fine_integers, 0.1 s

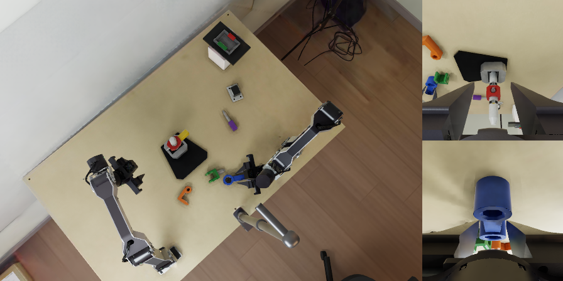R 55 -97 29, 37 61 -70, -86 52 0, 38. L 333 189 180, 0 -50 -87, 100 -1 0, 54. Camera 44 72 1495, 14 -13 -98, -66 -75 0
5458,-9694,2861,-11839,20981,4914,3759,33258,18889,17962,19386,19194,-5124,5356

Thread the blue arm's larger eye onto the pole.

5600,-9660,2181,-11863,21061,4888,3904,33247,18883,17958,19392,19191,-5124,5430
